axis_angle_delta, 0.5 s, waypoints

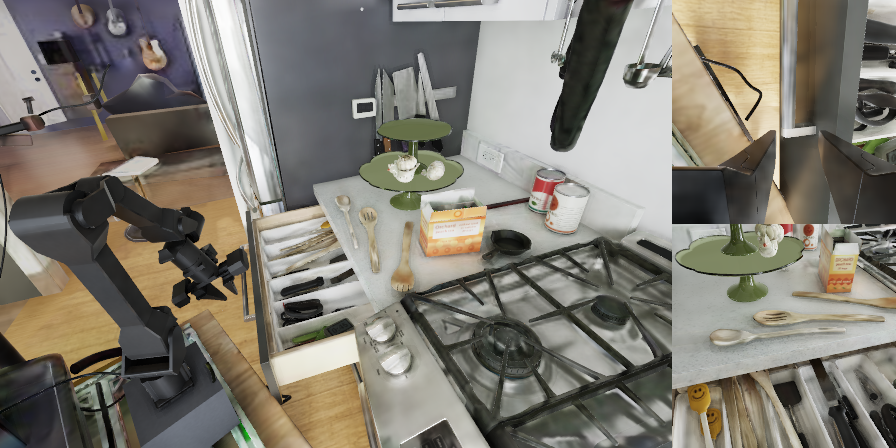R 183 156 -10, 34 -6 -94, 86 -39 34, 26. Camera 46 -485 544, 51 67 -54, 76 -65 -9

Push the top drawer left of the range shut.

position: 1.0 -0.3 -3.6; rotation: -0.48 0.72 0.51 0.4; gripper: 2.7
